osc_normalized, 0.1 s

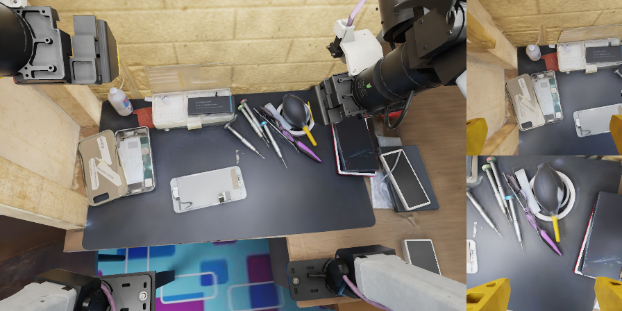R 273 -219 195, 29 5 -96, 17 -98 0, 64. L 279 171 319, 49 0 -87, -2 -100 -1, 94. Camera 52 -4 570, 36 -7 -93, -8 -100 4

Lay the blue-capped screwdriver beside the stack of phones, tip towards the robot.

[0.003, 0.045, -0.082, -0.007, 0.027, 0.030, -0.09, 0.000, 0.000, 0.000, 0.000, 0.000, 0.000, -1.00]
